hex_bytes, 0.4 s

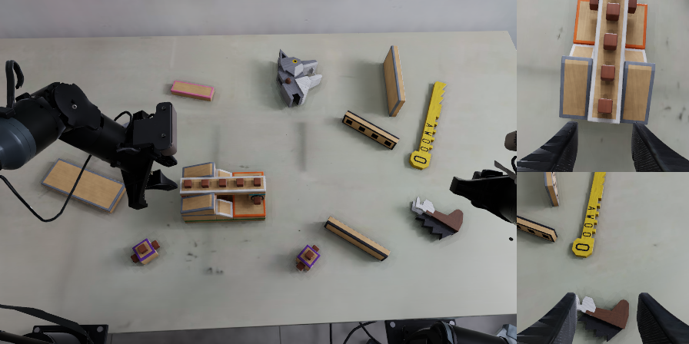R 367 502 231, 18 74 64, 97 -3 -24, 41. L -141 581 280, 46 89 5, 10 0 -99, 40. Camera 717, 2 90 44, 100 -2 0

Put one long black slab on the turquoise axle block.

7336728D59516DA56A933658A377D88C26BC55F7CC
